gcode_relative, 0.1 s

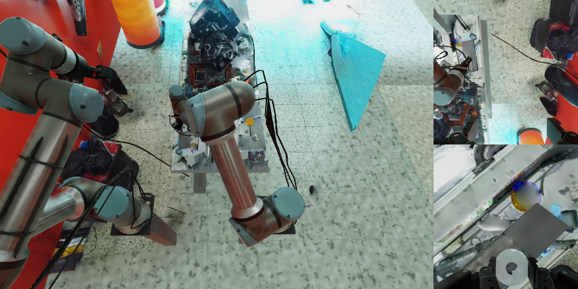R 527 132 76, 0 0 -100, -75 66 1, 43. L 376 364 616, 46 0 -89, -1 100 -1, 87. Camera -189 -34 1203, 47 -2 -88, -1 -100 2

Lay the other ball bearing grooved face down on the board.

T1 G91 G1 X0.1 Y0.5 Z0.0 A0.0 B0.0 C0.0 S2.4
